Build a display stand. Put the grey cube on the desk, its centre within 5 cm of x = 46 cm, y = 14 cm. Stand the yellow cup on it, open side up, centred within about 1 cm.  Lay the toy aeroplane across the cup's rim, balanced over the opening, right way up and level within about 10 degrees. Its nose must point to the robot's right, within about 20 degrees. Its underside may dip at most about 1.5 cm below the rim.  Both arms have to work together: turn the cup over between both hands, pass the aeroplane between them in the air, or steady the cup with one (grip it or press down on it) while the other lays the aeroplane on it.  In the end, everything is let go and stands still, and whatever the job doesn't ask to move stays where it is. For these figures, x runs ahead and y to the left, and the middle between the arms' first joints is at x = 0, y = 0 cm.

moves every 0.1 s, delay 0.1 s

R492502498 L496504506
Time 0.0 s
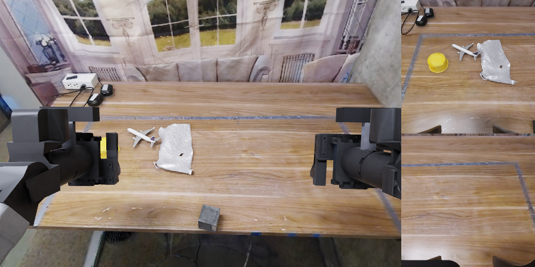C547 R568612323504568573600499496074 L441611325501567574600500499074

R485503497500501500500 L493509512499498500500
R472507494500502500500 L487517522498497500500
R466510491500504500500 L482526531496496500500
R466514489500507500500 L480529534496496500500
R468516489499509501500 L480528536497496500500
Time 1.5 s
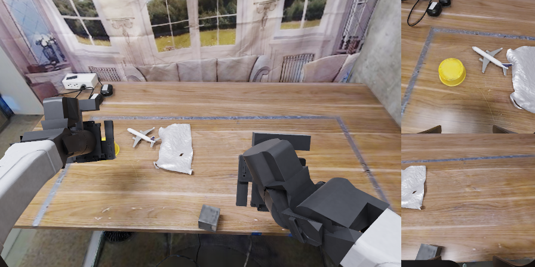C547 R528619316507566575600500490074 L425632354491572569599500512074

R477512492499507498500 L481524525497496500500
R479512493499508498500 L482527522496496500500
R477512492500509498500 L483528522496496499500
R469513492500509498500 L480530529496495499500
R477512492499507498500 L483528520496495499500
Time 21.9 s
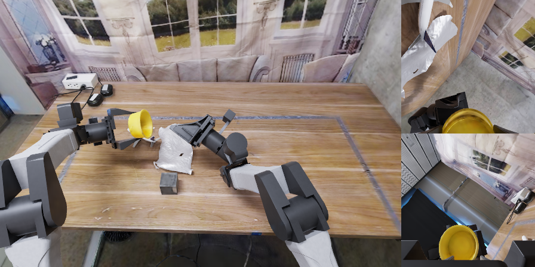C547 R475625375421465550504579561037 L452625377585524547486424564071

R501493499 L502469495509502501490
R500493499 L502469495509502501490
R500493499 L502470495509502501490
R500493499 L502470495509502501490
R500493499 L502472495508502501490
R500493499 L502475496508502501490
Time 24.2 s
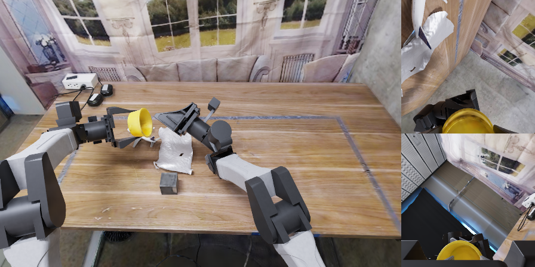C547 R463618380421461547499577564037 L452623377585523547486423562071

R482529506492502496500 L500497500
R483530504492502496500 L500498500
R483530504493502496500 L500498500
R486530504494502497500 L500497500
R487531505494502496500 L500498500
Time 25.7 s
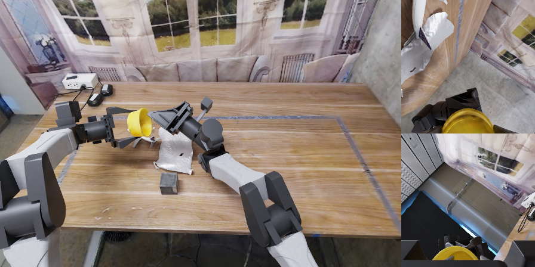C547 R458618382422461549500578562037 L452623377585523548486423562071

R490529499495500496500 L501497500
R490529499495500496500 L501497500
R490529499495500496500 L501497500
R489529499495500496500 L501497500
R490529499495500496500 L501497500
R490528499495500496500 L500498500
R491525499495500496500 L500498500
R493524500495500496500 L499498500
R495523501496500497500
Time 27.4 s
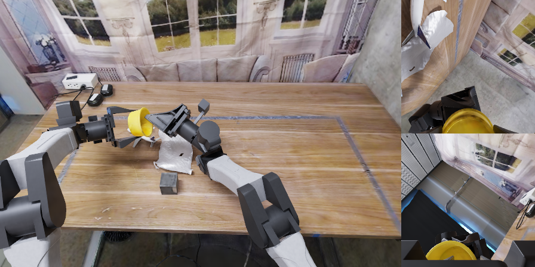C547 R456620381421463549501579561037 L452623377585523547486423562071

R497519502496501497500
R497526503495501496500
R496532503494501496500
R495535504493501495500
R495534503493501496500
R496528503494501496500
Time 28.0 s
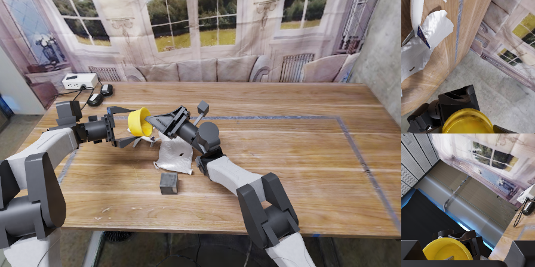C547 R455625382420466550503581559037 L452623377585523547486423562071

R497520502496501497500
R500507501499501499500
R501497500500501500500
R501498500
hold
R501496500
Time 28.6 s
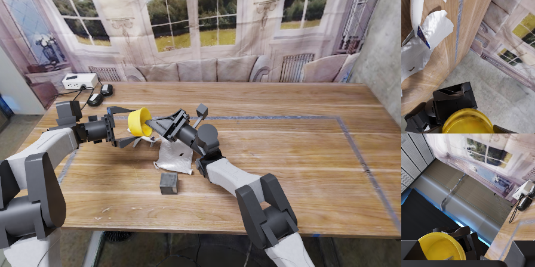C547 R455627382420468550503582557037 L452623377585523547486423562071

R501495500
R501495500
R501494500
R501491500
R501489500
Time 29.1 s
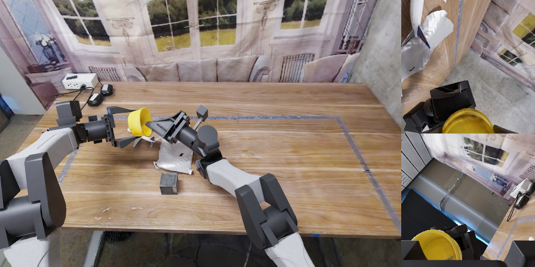C547 R455628382420469551504583556037 L452623377585523547486423562071

R500489500503500501500
R500489500503500501500
R500489500
R500489499
R500489500
R500490500
R500490500
R500490500
R500490499
R500490500
R500490500
R500490500
R500490500
R500490500
R500491499
R500494499
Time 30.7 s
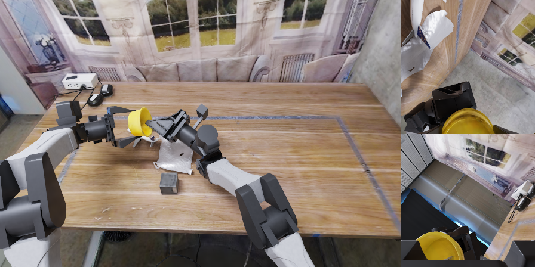C547 R455626382420467551504581558037 L452623377585523547486423562071

R500497499
hold
hold
hold
R500500500500500500463
R500500500500500500463
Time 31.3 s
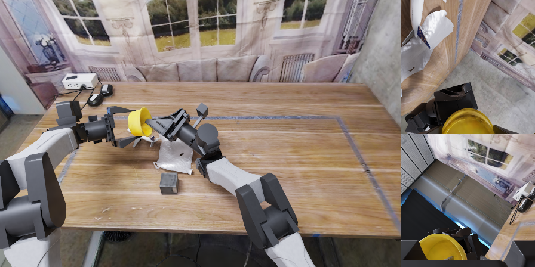C547 R455625382420467551503581558023 L452623377585523547486423562071

R500501500500500500477
R500503501498500500494
R500504501498500500494
R500504501498500500494
R500503501 L500500500500500500514
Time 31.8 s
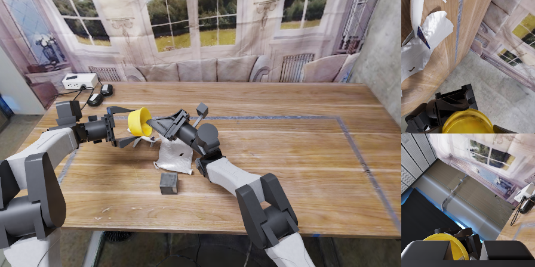C547 R455625382420466550503580560006 L452623377585523547486423562071

R500503501
R500504501
R500504501
R500504502
R501503502
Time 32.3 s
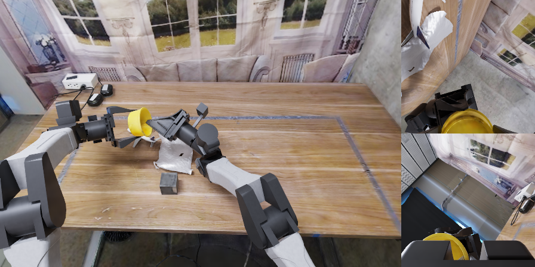C547 R455625381420466550503580560006 L452622377585523547486423562074

R501503502
R502503502 L496502500
R504503501 L492503500
R508502501 L483505501
R512502501 L474508502
R514504500 L464514503
R517509500496499499494 L458523504498499500500
R519513500496499497494 L464529499499500502500
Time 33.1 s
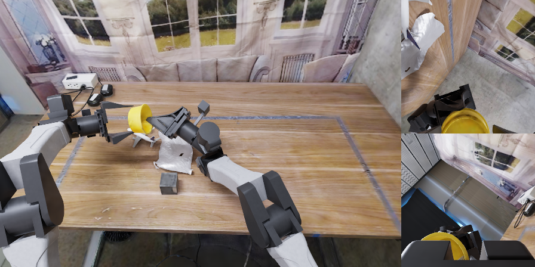C547 R457622380420466550503580560006 L442619378585521549488418555074

R520512499496498495494 L475532495502502503500
R518509492498497489494 L489531489507505506500
R516506486500496484494 L494527487512507509500
R514507482501495478494 L496525486517507511500
R512511480501494474494 L496523486519507512500
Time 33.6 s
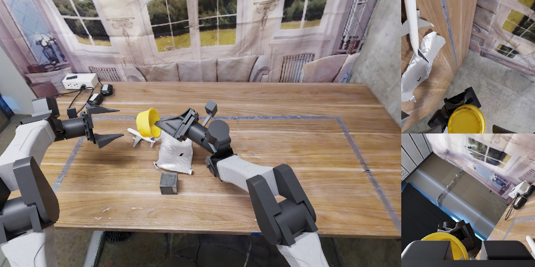C547 R463621376415477548514578561006 L437622375586521547501408540074

R512520480499494471494 L495524486519507513500
R513531481497495469494 L493522485520507513500
R515539481495495468494 L491519485521507514500
R516545480493495467494 L491520486521507514500
R518546478492495467494 L491521485521506513500
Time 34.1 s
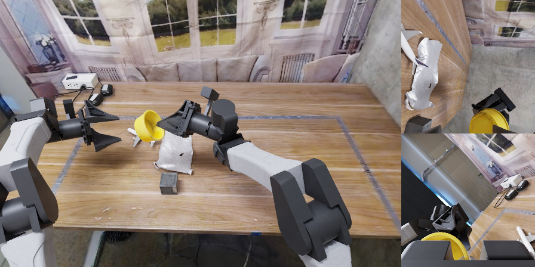C547 R466618370410500543532567567006 L436624370586522545518403514074

R519546476492495467494 L492522485520506513500
R519543474493495467494 L493521485520507513500
R518539474493495467494 L493515484522507514500
R518534475495496467494 L493511484523507515500
R516530473495496467494 L492509484524507515500
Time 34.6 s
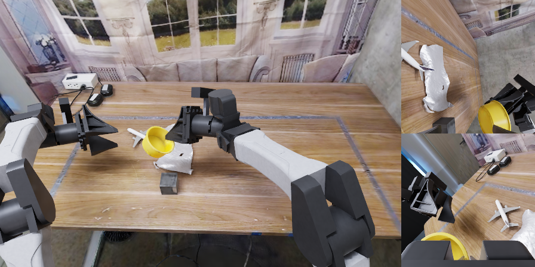C547 R472626363414533540551553568006 L435629365587523544533407485074

R514531475495495467494 L492506483524507515500
R514534478495495467494 L493505483524507515500
R514541485495496467494 L493505483524507515500
R514556489493497467494 L493505483524507515500
R514569490490498470494 L493506483524506516500
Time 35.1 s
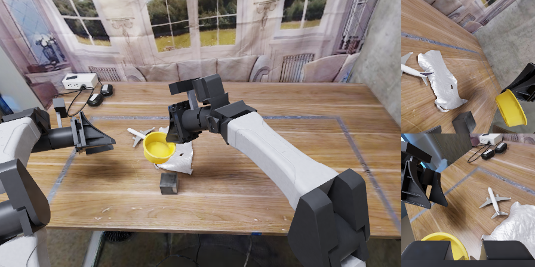C547 R473622359426554540560529574006 L433631360587524543544423454074

R515570488487500476494 L494506487517504512500
R515563487487500480494 L493506488518504512500
R512546491490500486494 L491506490520505514500
R507534495493500490494 L491509486522506515500
R505530496493500493494 L491508485523506516500
